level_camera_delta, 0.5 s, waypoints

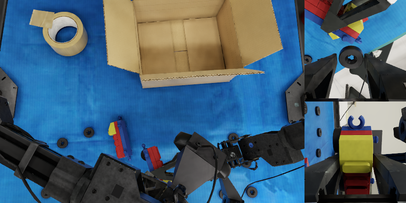R 24 548 -38, -96 3 -27, -3 -100 -1, 31. L 21 488 -78, 2 100 1, 80 -1 -60, 27. Camera 681, 2 98 21, 100 -2 0

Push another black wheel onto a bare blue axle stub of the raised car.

R500500500500500500489 L498507514500499499489
